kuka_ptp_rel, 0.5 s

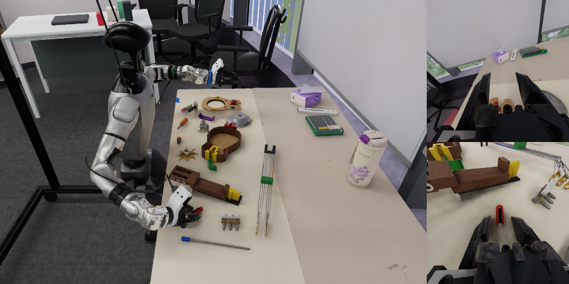R joints 16 -51 -20 21 28 -12 64, 207 -304 12, 67 54 -51, 63 -77 0, 37. L joints -10 70 -1 -8 -57 17 19, 373 334 177, 97 20 -14, 15 -95 -29, 44. Camera 257 -963 768, 1 81 -59, 100 -2 0

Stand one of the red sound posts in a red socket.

R: PTP_REL {A1 0.26, A2 0.15, A3 -0.21, A4 -0.35, A5 -0.11, A6 0.19, A7 -0.05}
R: GRIP(36.4)
L: GRIP(44.4)
